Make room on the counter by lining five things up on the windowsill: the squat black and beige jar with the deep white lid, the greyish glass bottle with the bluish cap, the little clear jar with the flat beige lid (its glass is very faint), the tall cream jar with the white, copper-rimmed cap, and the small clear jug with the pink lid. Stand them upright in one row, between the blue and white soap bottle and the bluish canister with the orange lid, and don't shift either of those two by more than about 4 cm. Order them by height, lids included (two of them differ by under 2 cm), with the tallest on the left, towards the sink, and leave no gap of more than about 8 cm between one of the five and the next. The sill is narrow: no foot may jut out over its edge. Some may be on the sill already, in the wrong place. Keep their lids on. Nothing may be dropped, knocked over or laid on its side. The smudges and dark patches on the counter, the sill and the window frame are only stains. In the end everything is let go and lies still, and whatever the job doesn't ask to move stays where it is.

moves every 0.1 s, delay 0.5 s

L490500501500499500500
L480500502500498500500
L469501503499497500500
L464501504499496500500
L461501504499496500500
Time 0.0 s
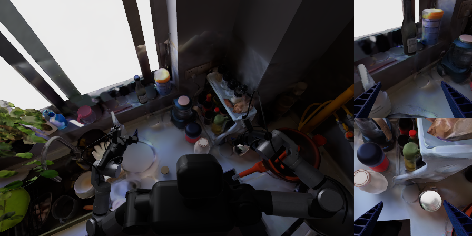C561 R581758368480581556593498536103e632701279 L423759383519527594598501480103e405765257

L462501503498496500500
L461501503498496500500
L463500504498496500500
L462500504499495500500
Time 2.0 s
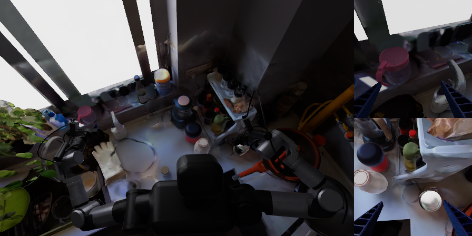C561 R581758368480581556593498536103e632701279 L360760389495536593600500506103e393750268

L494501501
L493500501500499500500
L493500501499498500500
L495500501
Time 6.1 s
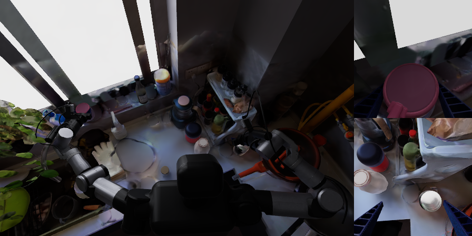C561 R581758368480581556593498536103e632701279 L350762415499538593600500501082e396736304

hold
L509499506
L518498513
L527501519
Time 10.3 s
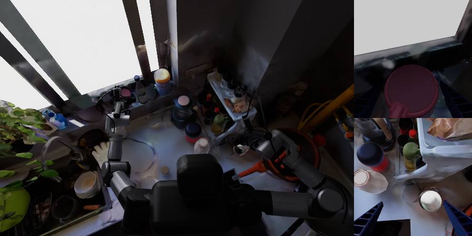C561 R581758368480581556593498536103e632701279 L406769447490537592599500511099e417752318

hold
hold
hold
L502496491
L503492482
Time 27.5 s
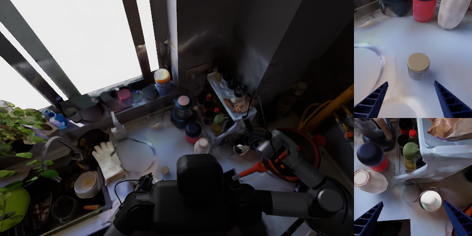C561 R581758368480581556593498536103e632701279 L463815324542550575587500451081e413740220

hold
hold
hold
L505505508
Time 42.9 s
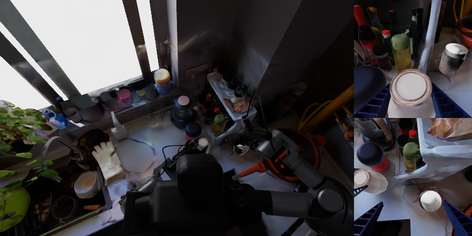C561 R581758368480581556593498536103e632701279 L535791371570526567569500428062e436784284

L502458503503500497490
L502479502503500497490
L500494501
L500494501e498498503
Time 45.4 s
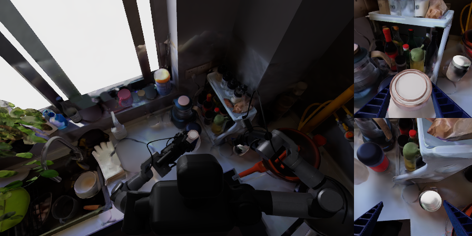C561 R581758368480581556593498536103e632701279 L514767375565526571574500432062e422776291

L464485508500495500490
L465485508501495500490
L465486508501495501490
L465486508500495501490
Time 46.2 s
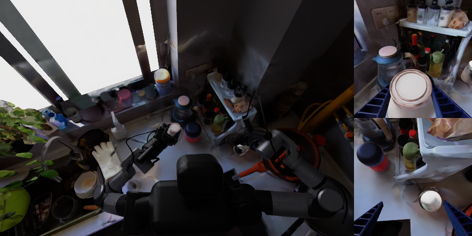C561 R581758368480581556593498536103e632701279 L488754381557526578581500441062e405764288

L463486509500494500490e491489492
L462486510500494501490
L464486509500494501490
L463485510500494500490
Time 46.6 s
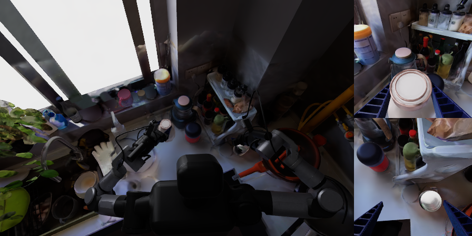C561 R581758368480581556593498536103e632701279 L475748384553526581584499445062e399757285

L463485509500494500490
L462485510500494500490
L463485509500494500490
L463485509500493500490
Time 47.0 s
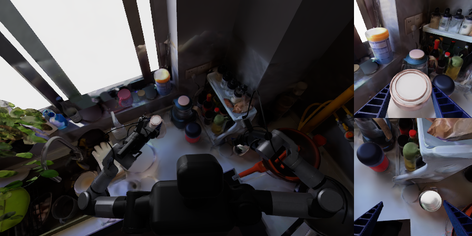C561 R581758368480581556593498536103e632701279 L462742387547526584587500451062e395751281

L463485509500493500490
L463485510500493500490
L463485509500493500490
L463485509500494500490
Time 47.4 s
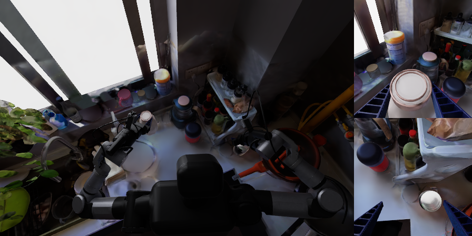C561 R581758368480581556593498536103e632701279 L450736390542526587590500456062e392747279

L463485509500493500490
L463485509500493500490
L464484510500493500490
L462484510500492500490
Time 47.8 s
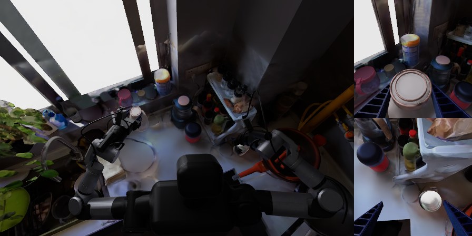C561 R581758368480581556593498536103e632701279 L437730393535526590593500464062e390743279

L463484509500493500490
L464484510500493500490
L463485511500492500490
L463487510500492500490
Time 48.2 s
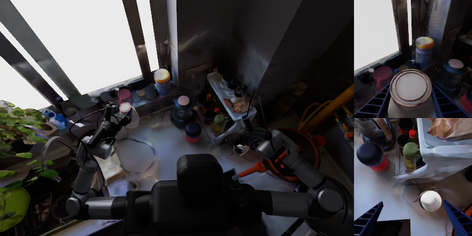C561 R581758368480581556593498536103e632701279 L424725397527526593596500472062e389739279

L463491510500491499490
L463492511500491500490
L464492512500492500490
L463493512500491500490
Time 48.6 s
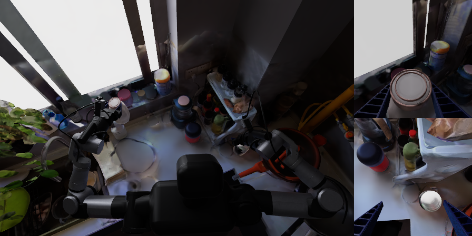C561 R581758368480581556593498536103e632701279 L410719401518526595598500481062e388734281

L462496512500490500490
L463498512500490500490
L464503512501491500490
L465506512501491500490
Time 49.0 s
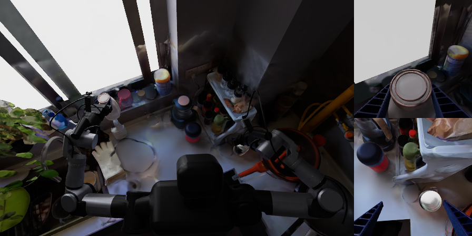C561 R581758368480581556593498536103e632701279 L396716406507527596600500493062e388730283

L465509512500491499490
L467512512500491499490
L467515511500491499490
L469518511499492499490
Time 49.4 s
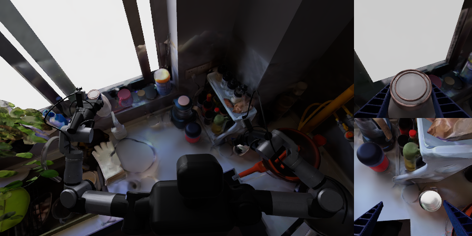C561 R581758368480581556593498536103e632701279 L380717412492526596600501508062e388727287

L470519510500493500490
L472521509500493500490
L472524509500493499490
L474524508500493499490
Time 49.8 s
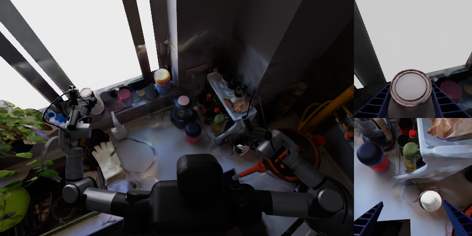C561 R581758368480581556593498536103e632701279 L369722416482526595598500518062e389728291

L476523506500494500490
L485515504500496500490
L490513502500497500490
L492513501501497500490
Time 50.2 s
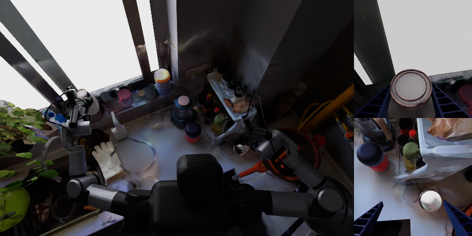C561 R581758368480581556593498536103e632701279 L358731421473526593596500528062e391732296

L492516500
L493515499499498499490
L494508499
L496506499
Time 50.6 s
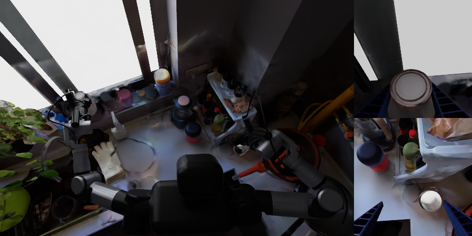C561 R581758368480581556593498536103e632701279 L351739423467526591594500534062e394735299

L498505499
L498507499
L497508498
L496507498
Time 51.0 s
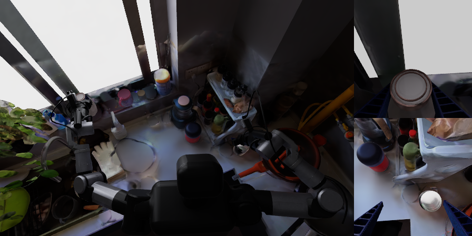C561 R581758368480581556593498536103e632701279 L350744424466527590593500536062e395737300

L496506498
L496504498
L497503498
L497503498500499500518
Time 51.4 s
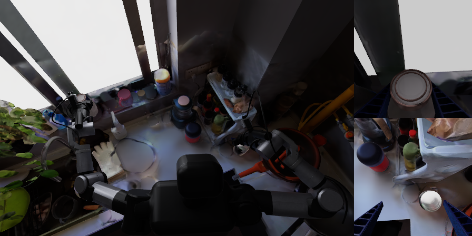C561 R581758368480581556593498536103e632701279 L350746424466526590594500535062e395738300

L497501498500499500518
L497500498500500500514
L496505497
L495506497
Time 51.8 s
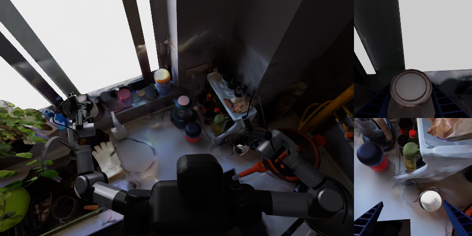C561 R581758368480581556593498536103e632701279 L350748424466526590593500535062e395739299

L497505498
L499504499
L500502499
L500502499
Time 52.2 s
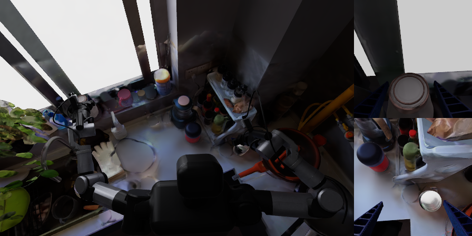C561 R581758368480581556593498536103e632701279 L350746424466525591594500535079e395739299

hold
hold
hold
R504502500e500502499
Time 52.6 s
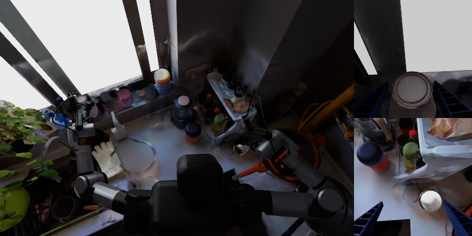C561 R581758368480581556593498536103e632701279 L349748424466526590593500536079e395739299

R514509501499501499500e502507496
R526518502498501499500e503514494
R534528501497501498500e504520491
R536537498495501498500e503524491
R532544493494500499500e503528492
R527547491494499500500e502529493
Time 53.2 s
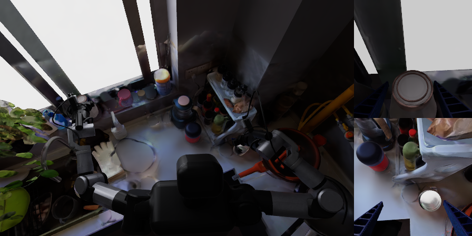C561 R583760368481581555593498536103e632703278 L349748423466526590593500536079e395739299

R519545489493497500500e501526496
R511537489494497500500e500521498
R505523493497498500500e500513499
R502510497e500506499
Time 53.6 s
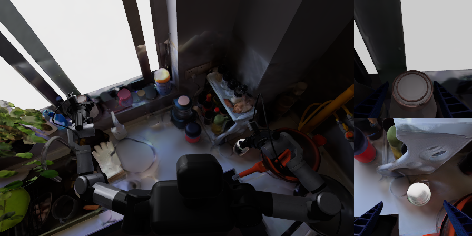C561 R597774367483585550593497536103e633711275 L349748423466526590593500536079e395739299

R501502500
hold
hold
hold
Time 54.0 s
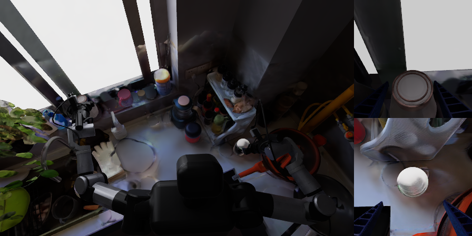C561 R602789363481588543592500540103e634720274 L349748423466526590593500536079e395739299

R499505503
R498511506
R497513506
R497513505
R497513505
R498513506
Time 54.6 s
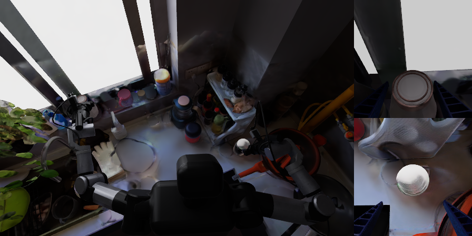C561 R602791364481588543591500540103e634720275 L349748423466526590593500536079e395739299

R498513506
R497513506
R498509504
R498508504
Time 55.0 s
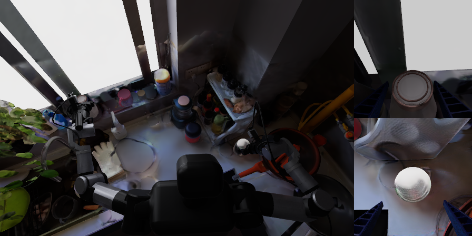C561 R601796366481588543591500540103e634720278 L349748423466526590593500536079e395739299

R498511505
R497513506
R497513506
R497512506
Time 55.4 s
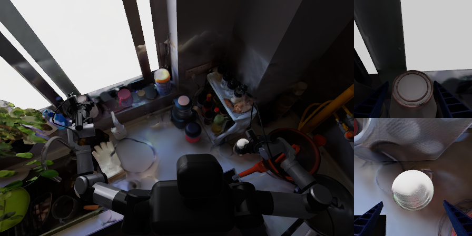C561 R600800368481588543591500540103e634720281 L349748423466526590593500536079e395739299

R497513506
R497512506
R497512506
R497512506
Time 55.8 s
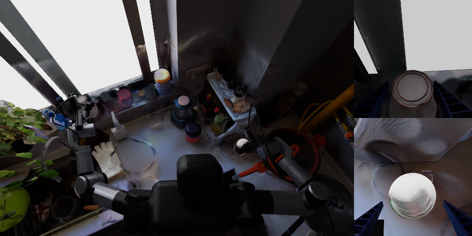C561 R599805370482588543591499541103e633722284 L349748423466526590593500536079e395739299

R497513506
R498510504
R499504502499500500460
R500501500500500500460
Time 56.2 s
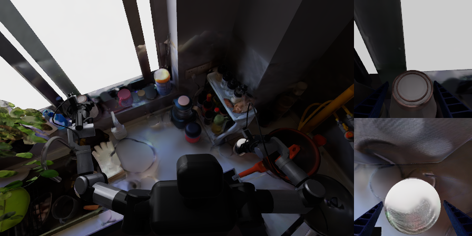C561 R598810373481588543591499540103e633727286 L349748423466526590593500536079e395739299

R500500500500500500473
R500500500500500500477
R500500499500500500477
R500500499500500500477
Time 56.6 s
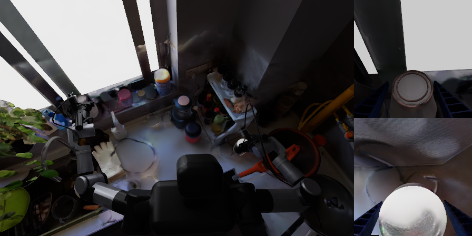C561 R597814375482589543591499540090e632731288 L349748423466526590593500536079e395739299

R500494500
R500488500
R500484502
R499483502
R499483501
R499483501
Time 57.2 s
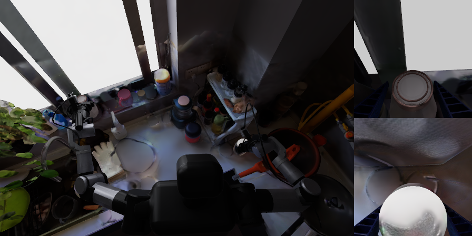C561 R598813374482589542592500540087e632731288 L349748423466526590593500536079e395739299

R499483502
R499483502
R499489502
R499496501
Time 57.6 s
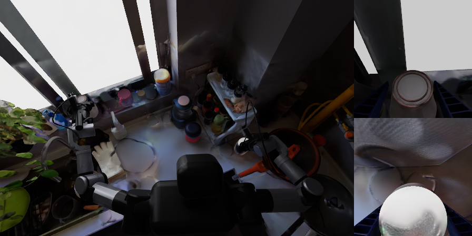C561 R598807374482589542592500540087e632727288 L349748423466526590593500536079e395739299

hold
R499498501
R499498501
R499498502
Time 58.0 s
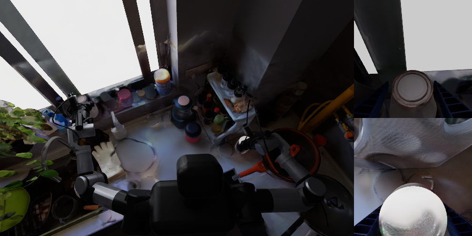C561 R598802375482589543592500540087e633724288 L349748423466526590593500536079e395739299

R500498502
R500498501
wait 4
R489505494499498501490e499506500
R463515479496491501490e497521502
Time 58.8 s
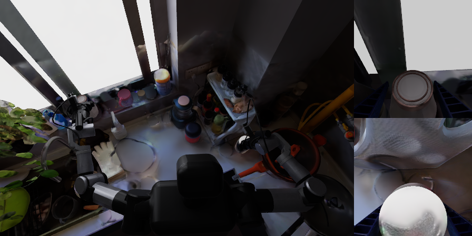C561 R598802375482588543592499540087e633724288 L349748423466526590593500536079e395739299

R431522463495483500490e492538506
R410516457497478501490e487548510
R407503459501477502490e482548513
R422493468505481502490e481540513
R449491480505487501490e486526510
R478495491502494500490e493510506
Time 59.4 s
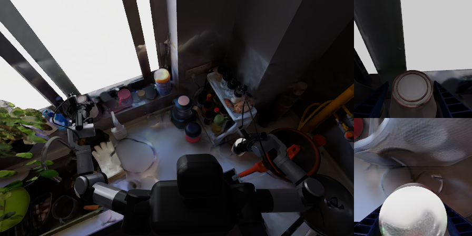C561 R584807367478590536586501551087e631731289 L349748423466526590593500536079e395739299

R495498498
hold
hold
hold
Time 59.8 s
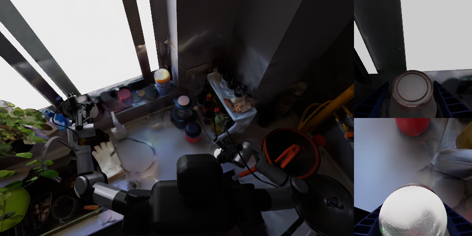C561 R553807354467589532570500571087e626746293 L349748423466526590593500536079e395739299

R500503500
R500506500
R500507500
R500507499
R500506500
R500505499
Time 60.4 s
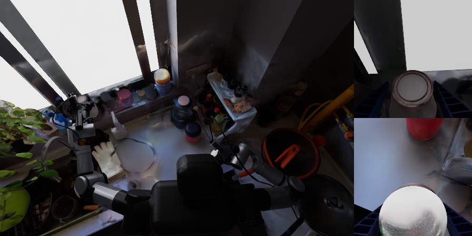C561 R552807354467589533569499572087e624748294 L349748423466526590593500536079e395739299

R500505500
R500505499
R500505499
R500506499
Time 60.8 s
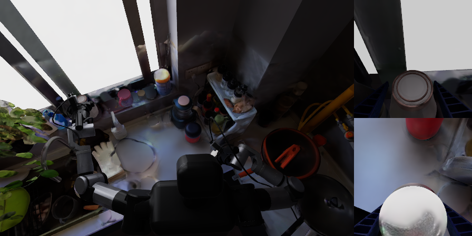C561 R552809354467589533569499572087e624749294 L349748423466526590593500536079e395739299

R500506500
R500505500
R500505500
R500505499
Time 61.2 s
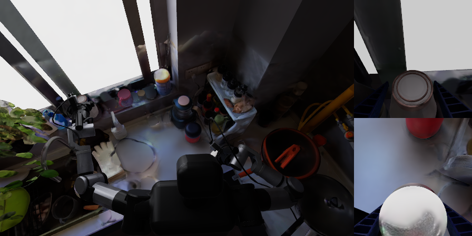C561 R552811354467588533569499572087e624750293 L349748423466526590593500536079e395739299

R501505499
R500504499
R500503500500500501517
R500502499500500501517
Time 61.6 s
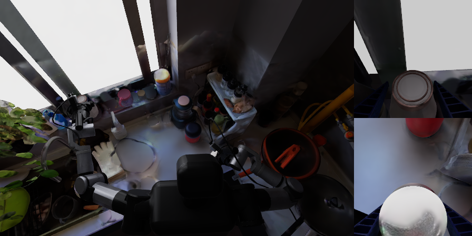C561 R552812354467588533569499572087e623751293 L349748423466526590593500536079e395739299

R501501499499501500513
R502502499
hold
hold
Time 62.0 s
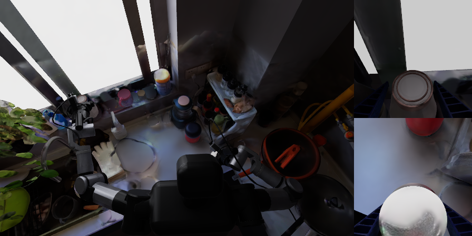C561 R552813354466588533569500573089e623751292 L349748423466526590593500536079e395739299

hold
hold
hold
hold
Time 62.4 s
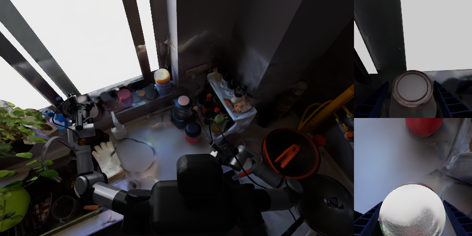C561 R552813354466588533569500572102e624751292 L349748423466526590593500536079e395739299

hold
R502495497
R504489496
R505486496
R505486496
R505486496
R505486496
R505486496
R506486496
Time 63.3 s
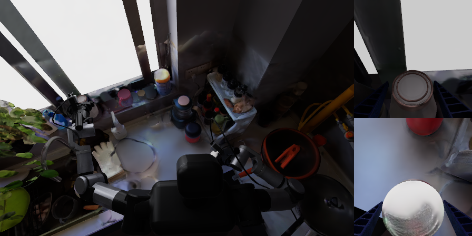C561 R553810353466588532569501572102e625748291 L349748423466526590593500536079e395739299

R504491497
R503491497
R504488496
R505486497
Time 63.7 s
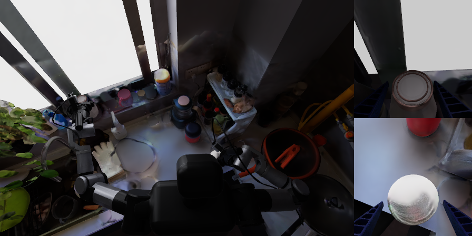C561 R555805350466588532569501572102e627744290 L349748423466526590593500536079e395739299

R505486496
R505486496
R505486496
R505487496
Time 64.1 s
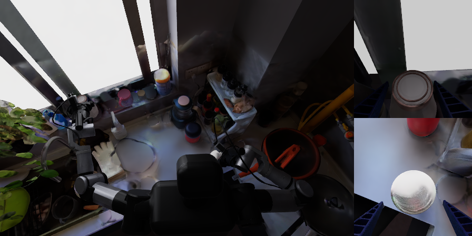C561 R557801349466589532569501572102e629740289 L349748423466526590593500536079e395739299

R503492498
R501497500
hold
hold
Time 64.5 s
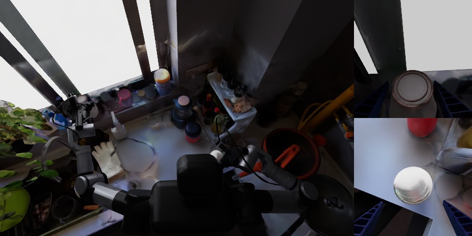C561 R559795347466589532570501572102e631736287 L349748423466526590593500536079e395739299

R508499506501503500500e500501497
R528499521501511500500e500503490
R554500535500520500500e500506484
R573500536500526499500e499507479
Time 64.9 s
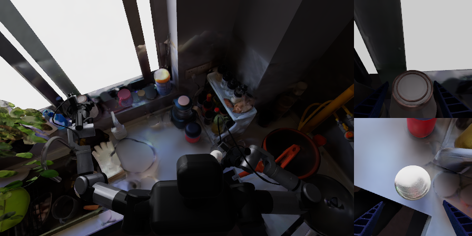C561 R560794346466588532570501572102e631734285 L349748423466526590593500536079e395739299

R574500526500525500500e499506478
R553500514500517500500e499503484
R524500505500508500500e500501493
R506500501
hold
